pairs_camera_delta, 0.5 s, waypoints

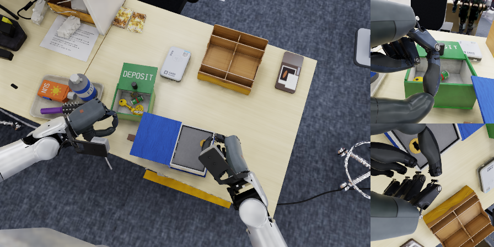R 45 75 709, -84 1 54, 14 -96 23, 0, tips 22 91 49, 6 125 123, -22 86 78, -43 102 81, -63 119 75. L -212 14 786, 59 30 75, -53 84 8, 0, tips 21 -62 66, 12 -118 126, -18 -102 59, -38 -117 64, -56 -130 67. Camera 851, 0 -30 -96

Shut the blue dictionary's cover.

R: position x=+0 y=-1 z=+0 rotation rx=+0.2 ry=-0.5 rz=+0.0 thumb thumb_x=+0 thumb_y=+0 thumb_z=+0 index index_x=+0 index_y=+1 index_z=+0 middle middle_x=+0 middle_y=+0 middle_z=+0 | L: position x=+7 y=+40 z=+45 rotation rx=-12.5 ry=+6.9 rz=-10.7 thumb thumb_x=+0 thumb_y=+0 thumb_z=+0 index index_x=+0 index_y=+0 index_z=+0
